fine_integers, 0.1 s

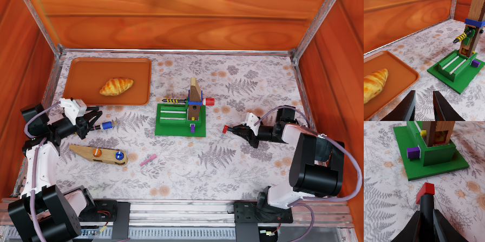R 290 -224 83, 34 80 -49, 94 -34 9, 14. L 288 269 211, 65 -72 -25, -74 -67 0, 16. Camera -146 5 957, 48 -2 -88, 0 -100 3
29024,-22405,8312,-18792,-13922,-11779,1414,28791,26897,21093,19669,-8774,15296,1626

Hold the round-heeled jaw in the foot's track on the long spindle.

29916,-21307,11852,-17972,-15445,-13263,0,28794,26896,21112,19667,-8783,15293,1610
